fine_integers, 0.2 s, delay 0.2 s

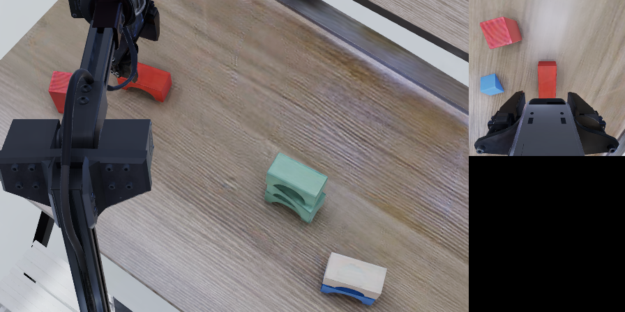R 319 217 87, 1 -1 -100, 97 22 0, 55. Camera 1 -132 848, 33 22 -92, 55 -83 0
31913,21734,8669,19487,24459,-108,5497

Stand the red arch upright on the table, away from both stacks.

done
